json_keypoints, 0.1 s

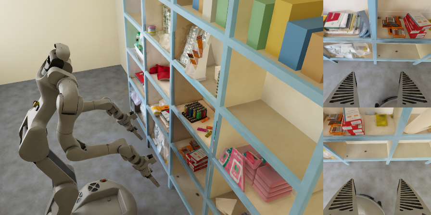R 430 -213 -200, 47 3 -88, 0 -100 -3, 119. L 466 234 -176, 53 0 -84, 3 -100 1, 118. Base. Camera -11 -1457 1269, 30 77 -56, 93 -37 0
{"right": {"points": [373.8, -216.5, -94.3, 430.2, -143.8, -198.1, 430.7, -282.8, -202.0]}, "left": {"points": [401.7, 234.0, -74.8, 467.6, 165.0, -175.2, 464.1, 303.4, -177.1]}, "base": [0.0, 0.0, 0.000]}

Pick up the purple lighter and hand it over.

{"right": {"points": [374.0, -216.5, -94.2, 430.2, -143.8, -198.1, 430.7, -282.8, -202.0]}, "left": {"points": [401.9, 234.0, -74.7, 467.6, 165.0, -175.2, 464.2, 303.4, -177.1]}, "base": [9.8, 1.0, 0.000]}
